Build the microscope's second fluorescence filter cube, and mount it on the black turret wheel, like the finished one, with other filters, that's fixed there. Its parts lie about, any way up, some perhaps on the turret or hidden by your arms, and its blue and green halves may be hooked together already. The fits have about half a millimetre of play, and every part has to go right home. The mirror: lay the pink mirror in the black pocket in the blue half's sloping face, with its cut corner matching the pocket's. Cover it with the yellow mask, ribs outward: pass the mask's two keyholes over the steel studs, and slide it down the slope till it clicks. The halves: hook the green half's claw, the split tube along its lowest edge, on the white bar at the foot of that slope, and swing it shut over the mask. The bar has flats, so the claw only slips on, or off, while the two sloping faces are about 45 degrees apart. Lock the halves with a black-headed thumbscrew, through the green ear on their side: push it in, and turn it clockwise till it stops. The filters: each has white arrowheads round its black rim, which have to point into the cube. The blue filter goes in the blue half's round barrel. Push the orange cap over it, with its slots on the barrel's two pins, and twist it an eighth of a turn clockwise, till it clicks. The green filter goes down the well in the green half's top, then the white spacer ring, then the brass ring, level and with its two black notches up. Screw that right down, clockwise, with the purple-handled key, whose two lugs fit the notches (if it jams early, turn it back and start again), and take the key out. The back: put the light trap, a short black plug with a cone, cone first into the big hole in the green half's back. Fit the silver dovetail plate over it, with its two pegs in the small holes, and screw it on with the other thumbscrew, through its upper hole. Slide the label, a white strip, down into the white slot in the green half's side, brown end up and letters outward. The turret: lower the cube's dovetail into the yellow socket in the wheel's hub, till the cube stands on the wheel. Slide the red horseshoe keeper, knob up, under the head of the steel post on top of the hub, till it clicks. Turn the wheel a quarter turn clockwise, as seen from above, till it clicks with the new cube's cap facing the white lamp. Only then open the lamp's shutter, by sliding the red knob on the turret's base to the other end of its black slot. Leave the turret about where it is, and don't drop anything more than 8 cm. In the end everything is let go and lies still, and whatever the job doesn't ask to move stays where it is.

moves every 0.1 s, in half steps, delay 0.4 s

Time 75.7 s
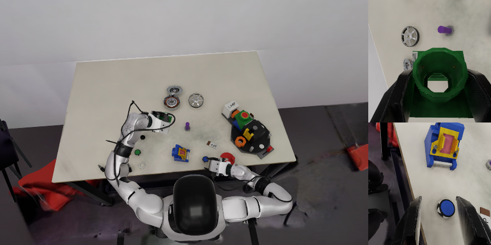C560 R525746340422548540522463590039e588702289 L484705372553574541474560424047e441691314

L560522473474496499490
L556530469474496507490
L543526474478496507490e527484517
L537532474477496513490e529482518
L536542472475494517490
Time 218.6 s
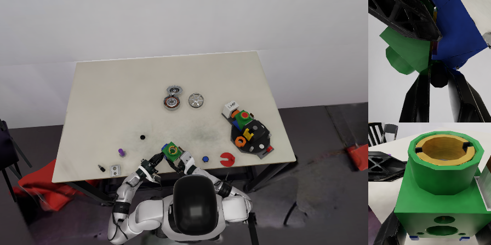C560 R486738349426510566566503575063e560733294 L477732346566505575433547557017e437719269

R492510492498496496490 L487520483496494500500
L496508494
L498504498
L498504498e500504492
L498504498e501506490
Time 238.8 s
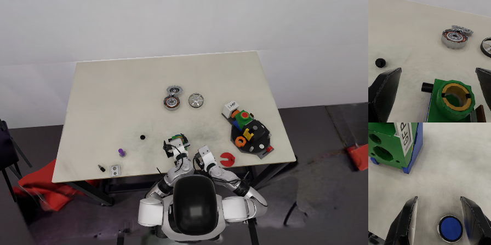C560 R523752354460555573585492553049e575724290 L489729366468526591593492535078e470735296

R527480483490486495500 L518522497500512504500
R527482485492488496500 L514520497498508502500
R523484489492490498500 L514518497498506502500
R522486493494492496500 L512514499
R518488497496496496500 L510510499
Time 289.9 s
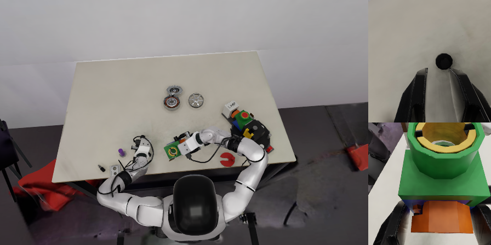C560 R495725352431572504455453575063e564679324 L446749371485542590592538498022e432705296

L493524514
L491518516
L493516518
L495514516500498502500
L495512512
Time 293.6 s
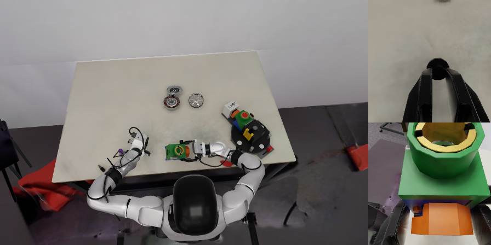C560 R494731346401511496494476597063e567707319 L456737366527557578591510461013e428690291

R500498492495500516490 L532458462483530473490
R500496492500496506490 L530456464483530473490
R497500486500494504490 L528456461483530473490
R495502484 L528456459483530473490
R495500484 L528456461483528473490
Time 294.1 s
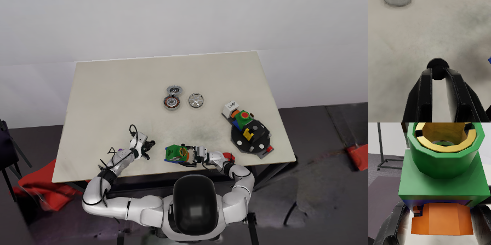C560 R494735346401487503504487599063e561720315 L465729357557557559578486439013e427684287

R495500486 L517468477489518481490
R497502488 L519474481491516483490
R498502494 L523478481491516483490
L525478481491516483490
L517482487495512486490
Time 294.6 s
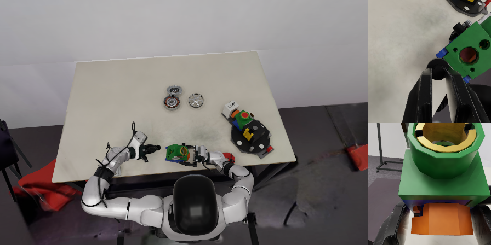C560 R494734345401486502504487599063e561720315 L471722349576552539560467427013e428683287

L516490493497508490490
L516494497498504492490
L516498499498504492490
L516498499498504492490
L518500497498504492490
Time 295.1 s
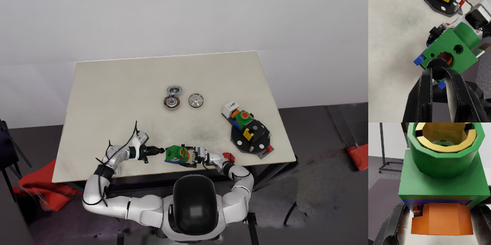C560 R494735344401485500502488599063e561720315 L476719345585546525546456423013e428684289

L516500497498502494490
L510498499
L506496500
L502496502
L502496502
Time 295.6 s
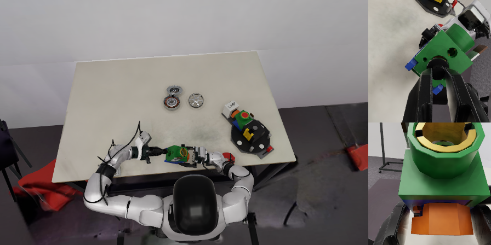C560 R494735344401485500502488599063e561720315 L479719344587544522543454422013e428685290

L502496502
L502496500
L502496500
L502496502
L500496502
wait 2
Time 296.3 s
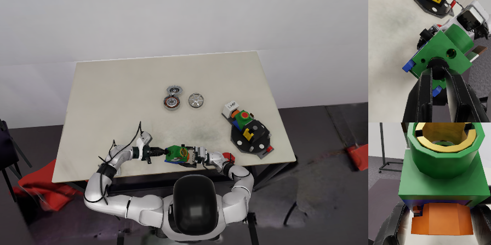C560 R494735344401485500502488599063e561720315 L480720344588543522542453422013e428685291

hold
L502504498498502500490
L504510496498504502490
L506516494496504502490
L504516496
L502512496
L500510498
L498508498
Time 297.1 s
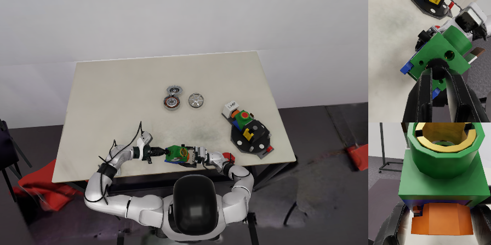C560 R494735344401485500502488599063e561720315 L481720344588542520541452422013e428686291

L498506500
L498506498
L500504498
hold
hold
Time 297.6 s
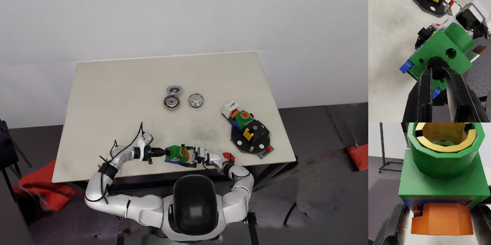C560 R494735344401485500502488599063e561720315 L481721344588543520541452422013e428686291

hold
L504504500500502500490
L508506500
L510506501
L508506502
L510508501
L510508501
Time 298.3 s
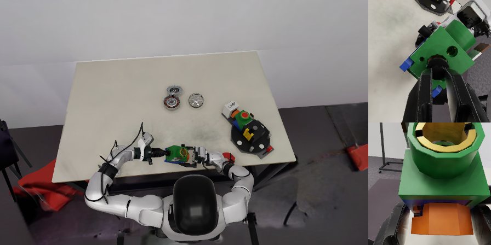C560 R494735344401485500502488599063e561720315 L481722343588543519540452422013e428687292

L506504500
L504502500
hold
hold
L506504500
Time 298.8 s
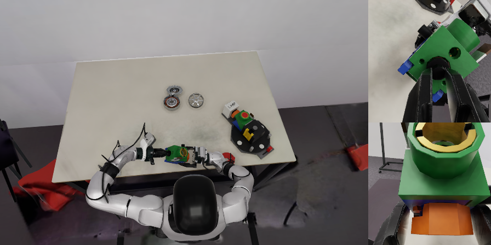C560 R494735344401485500502488599063e561720315 L483723344588543519540452422013e428688293

L510508501
L508506500
L504504500
hold
hold
hold
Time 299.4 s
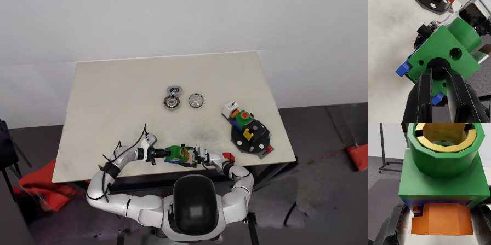C560 R494735344401486501502488599063e561720315 L484724344588543519540452422013e428688293

hold
hold
hold
L502500498500502500516
L502500498500502500516
L500500498500502500512
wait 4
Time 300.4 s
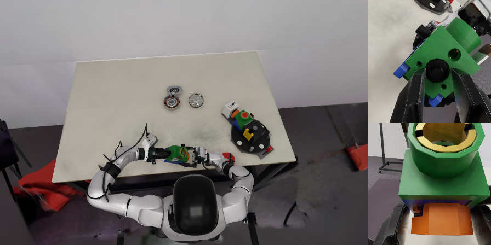C560 R494735344401486501502488599063e561720315 L485724344589543518539452422027e428688293

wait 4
L492496500
L486492497
L478488497
R502504502 L474484497
R502504500 L460480496502500506500
R502504502 L450476493503502512500
L432488490505506524540
L423502488506512532540
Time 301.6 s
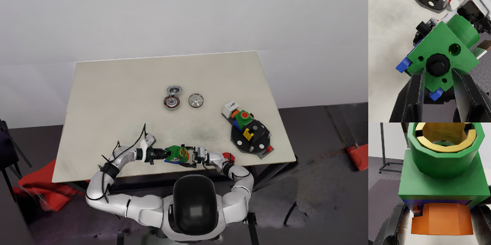C560 R494734344401485500502487599063e561720315 L482723342588543517539452422027e428687292

L442506493505508526526
L444516493506508528507
L438524491506510532500
L424530492508512538500
L422530492508514540500
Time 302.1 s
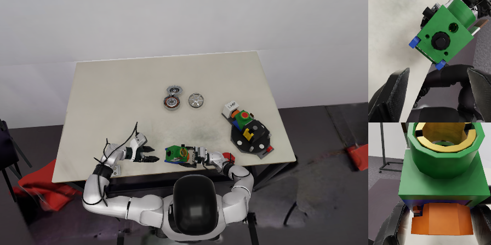C560 R494735344401485500502487599063e561720315 L469721340581557514542461418066e428683288

L424530490510514543500
L424530490510514543500
L424530490510514543500
L425532488508514540500
L425532488508514542500
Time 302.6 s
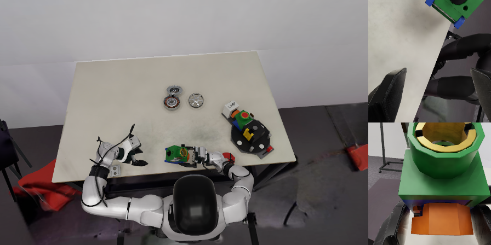C560 R494735344401486500502487599063e561720315 L455727338565575510542476413067e428682287

L425530488506514542500
L423530488508514542500
L421530488508512542500
L421532488508512542500
L424530490508514540500
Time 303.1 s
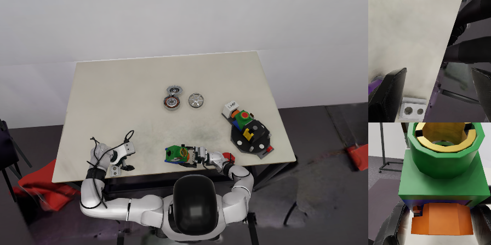C560 R494735344401485500502488599063e561720315 L442733336543590509537492408067e428681285

L446520491504510528500
L454520494503508524500
L460524494503506522500
L458528492503506522500
L466524494503506518500
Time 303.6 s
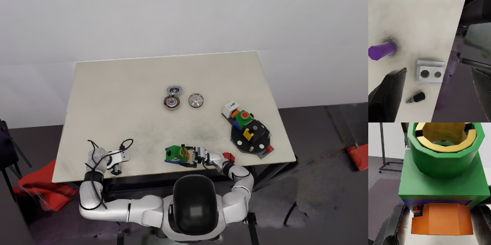C560 R494735344401485500502488599063e561720315 L427740334517598512528507404067e428680283

L478516497501504512500
L484516497502502508500
L488518497
L488520497500500506500
L488518499
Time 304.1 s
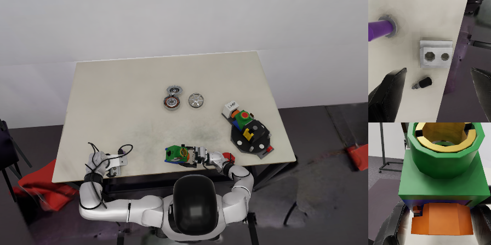C560 R494735344401485500502488599063e561720315 L419744333502599514521513403067e427680283

L488518497500500506500
L488518497500500506500
L490512495
L494508496
L494504496
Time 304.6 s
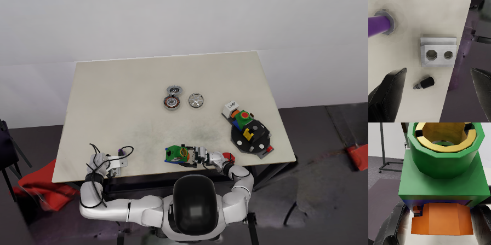C560 R494735344401485500502488599063e561720315 L418747333499599515520515403067e427682283

L494504496
L496504494
L496504494
L496502496
hold
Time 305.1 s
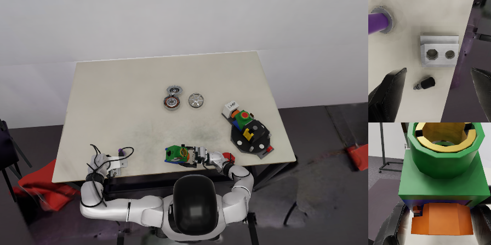C560 R494735344401485500502488599063e561720314 L417749333498599515519515403067e427682284

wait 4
L500516504
L500532506
L500532506
L500528506
L500524506
L502524506
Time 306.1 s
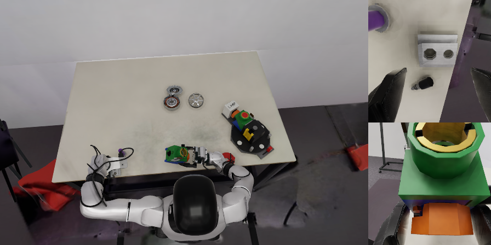C560 R494735344401485500502488599063e561720314 L417752333497599515520515403067e427683284

L500520504
L502516504
L502516504
L502516504
L502518504
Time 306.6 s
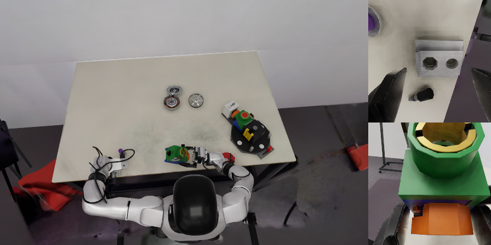C560 R494735344401485500502488599063e561720314 L416757334497599515520515403067e427686287

L502512502
L504508502
L504502500500500500470
L504502500500500500470
L504502500500502500482
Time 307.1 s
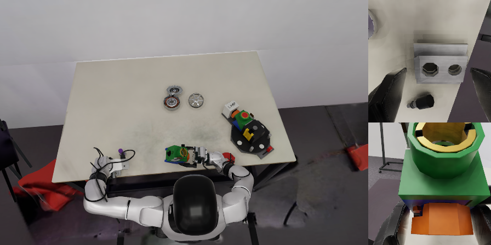C560 R494735344401485500502488599063e561720314 L416760335497599515520515403067e427688288

L504502500500502498487
L504502500500502498487
L502502500500500500486
hold
hold
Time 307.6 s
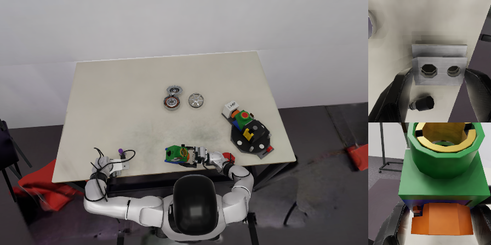C560 R494735344401485500502488599063e561720314 L416760335496599515520515403052e427689288

hold
hold
R500500500510512501490 L502496500
R500500502522522501490 L502490500
R500500496532528502490 L502482500
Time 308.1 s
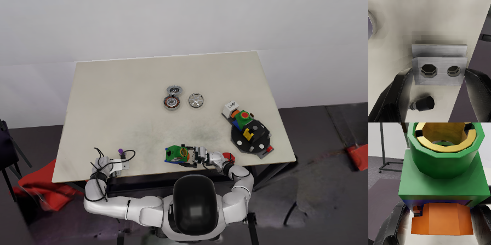C560 R494735344401485500502488599063e561721314 L416760335496599515520515403052e427688288

R498498492534526502490 L500474502
R500498494536528502490 L504456504498498494490
R500498494536528502490 L514444507497496488490
R502498494534526502490 L536436510495490480490
R500494496532524504490 L551436511491486475490
R500492498524518505490 L552448509491488475490
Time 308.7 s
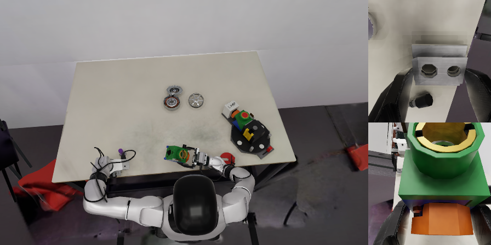C560 R494735345403483518523469592063e562722313 L416757334497599513520514403052e427687287

R500494498524518503490 L558454509491488473490
R500496500526522503490 L566456510490486471490
R500496500522520503490 L557462513491488475490
R498494498514510503490 L561462511489488473490
R500492500506504502490 L567458512490486471490
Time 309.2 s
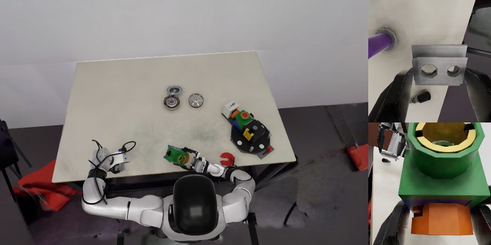C560 R494735345407478530537453580063e562723310 L424747335510599508527505404052e427684287

R498494498 L557462511493488476490
R498494498 L560462509491488473490
R500494498 L565458512490486469490
R500496498 L555464511491490475490
L558462509491488473490
